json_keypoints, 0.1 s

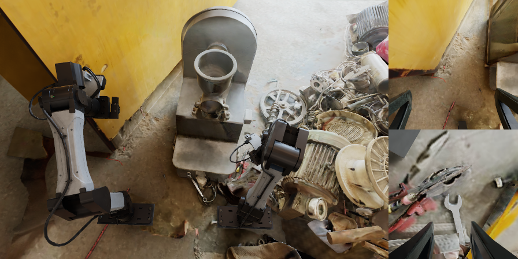R 278 -318 53, 13 9 -99, 56 -83 -1, 43. L 277 278 434, 50 1 -87, 1 -100 0, 98. Camera -154 -42 1070, 49 2 -87, 3 -100 0
{"right": {"points": [262.6, -328.9, 171.6, 260.3, -291.7, 53.3, 295.5, -343.7, 52.9]}, "left": {"points": [217.7, 276.9, 537.9, 277.7, 218.7, 433.4, 276.5, 336.9, 433.8]}}

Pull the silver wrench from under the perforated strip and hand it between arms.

{"right": {"points": [263.4, -326.0, 169.6, 260.7, -289.3, 51.3, 295.7, -340.1, 50.8]}}
